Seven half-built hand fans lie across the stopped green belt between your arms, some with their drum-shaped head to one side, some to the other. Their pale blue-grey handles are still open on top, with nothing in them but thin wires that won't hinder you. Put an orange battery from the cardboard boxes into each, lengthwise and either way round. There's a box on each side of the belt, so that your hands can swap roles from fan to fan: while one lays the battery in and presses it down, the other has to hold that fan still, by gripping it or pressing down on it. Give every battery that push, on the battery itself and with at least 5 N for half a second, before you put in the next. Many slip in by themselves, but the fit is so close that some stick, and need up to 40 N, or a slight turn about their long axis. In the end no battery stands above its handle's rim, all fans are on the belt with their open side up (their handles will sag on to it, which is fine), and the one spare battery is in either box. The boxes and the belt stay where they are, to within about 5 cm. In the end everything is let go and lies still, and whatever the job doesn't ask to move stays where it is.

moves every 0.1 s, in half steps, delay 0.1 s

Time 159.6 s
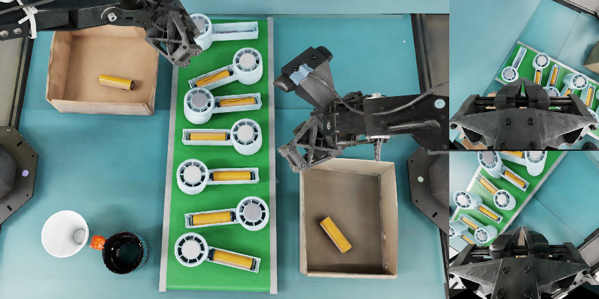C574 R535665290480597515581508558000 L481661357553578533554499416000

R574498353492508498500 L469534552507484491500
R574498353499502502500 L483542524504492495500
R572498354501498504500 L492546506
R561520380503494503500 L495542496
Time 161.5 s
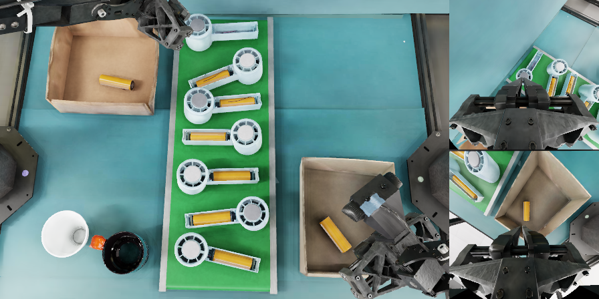C574 R552673253478597510581513557000 L479665363555574539559499419000

R502506509 L496522493
R502506509 L495522495
R502506509 L495522495
R502506509 L495522495
R502506509 L495522495
R502506509 L495522495
R502506509 L495522495
R502506509 L495522495
R502506509 L495518495
R502506509 L497512495
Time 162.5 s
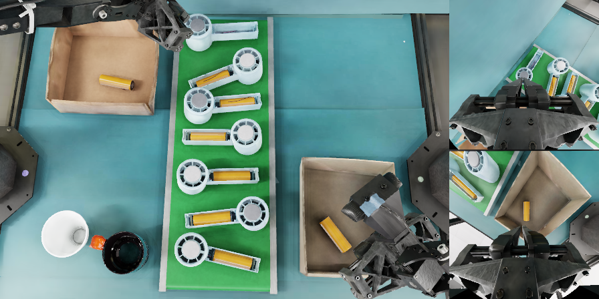C574 R552673253478597510581512557000 L478667362554575538559499419000

R502504507 L499510498
R501502504 L499510498
L499510498
L497510497
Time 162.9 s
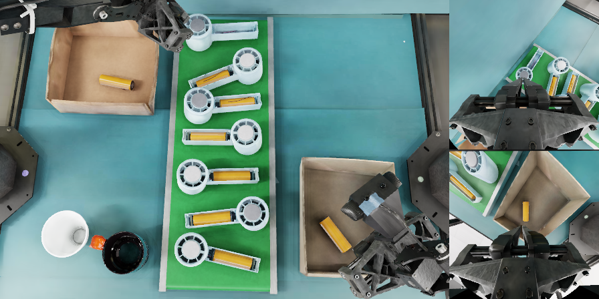C574 R552673254479597511581511557000 L478667362554575538559499419000

L499506498
L499506498
L499506498
L499506498
L499506498
R493514510498500499538 L499506498
R485530523497500497538 L499506498
R478554533493498494528 L499506498
R475570539491498493509
R482570528493498496500
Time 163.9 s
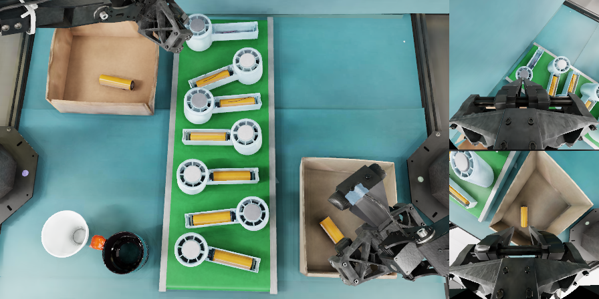C574 R549681259482598509581510558037 L478668362553576538559499419000

R489562516
R498550501
R499540498
R502532494
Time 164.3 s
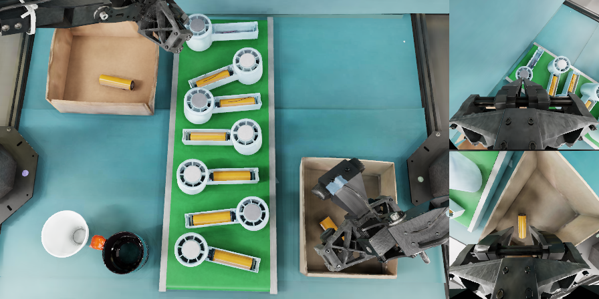C574 R548691261483598507581510558037 L478668362553576538559499419000

R505526489496500501500
R505516489
R505506491
R504500493
